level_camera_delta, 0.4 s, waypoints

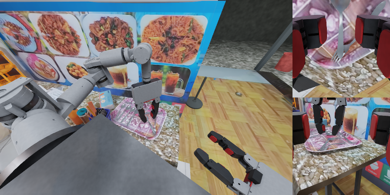R 286 488 199, -63 -1 77, 77 -1 63, 106. L 17 597 425, 5 99 -12, 91 0 42, 57. Base. Head 35 43. Camera 665, 0 68 73, 100 0 0

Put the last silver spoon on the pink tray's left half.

R500500500500500500500 L503531492494501497480 B500500500
